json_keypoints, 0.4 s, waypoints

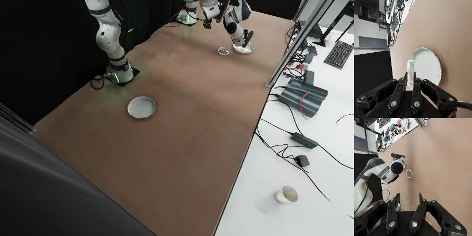R 480 -127 377, -1 61 -79, 1 -79 -61, 60. L 644 306 105, 20 79 -58, -13 -56 -82, 20. Camera 837 -1133 863, -28 48 -83, 85 52 1
{"right": {"points": [481.6, -200.2, 472.5, 479.9, -95.4, 401.7, 480.4, -158.4, 353.1]}, "left": {"points": [619.9, 210.5, 173.9, 640.9, 294.6, 88.6, 646.1, 316.9, 121.0]}}

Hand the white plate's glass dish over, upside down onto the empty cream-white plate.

{"right": {"points": [480.7, -199.6, 473.0, 479.0, -94.7, 402.4, 479.7, -157.9, 353.6]}, "left": {"points": [624.7, 221.8, 169.3, 648.1, 312.3, 93.4, 651.0, 323.2, 109.9]}}
